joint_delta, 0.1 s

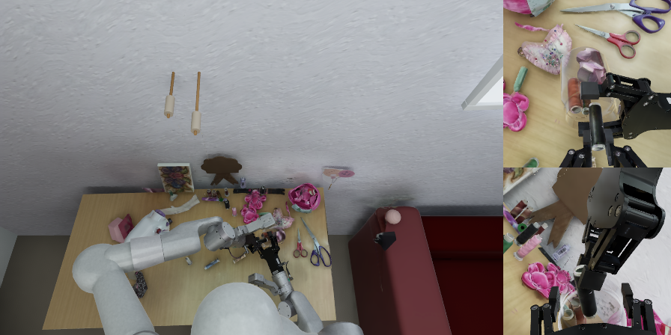R joints -28 11 -22 -96 -53 -14 -25, 379 -73 118, 94 33 8, 15 -61 78, 66. L joints -76 33 98 -107 -87 46 12, 364 -46 144, 17 -48 -86, -92 -39 4, 14. Camera 43 -19 1314, 48 -1 -88, -5 -100 -1

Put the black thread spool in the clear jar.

R500500500500500500500479 L501488502512504495500486
